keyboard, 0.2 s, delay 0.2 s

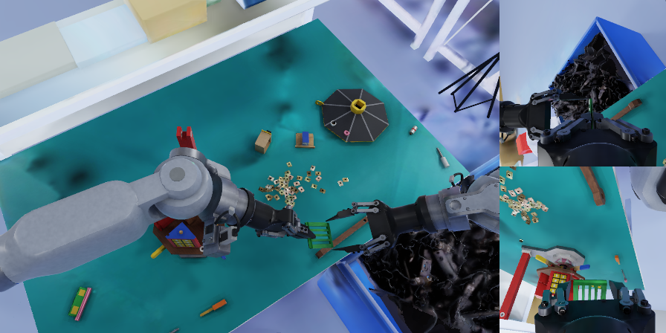R 173 711 201, -81 58 -4, 15 14 -98, 59. L 123 682 189, 77 63 -9, -63 77 2, 3. Camera 906, 0 89 45, 100 0 0

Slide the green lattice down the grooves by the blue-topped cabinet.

R> d7 r5 z7 L> x3
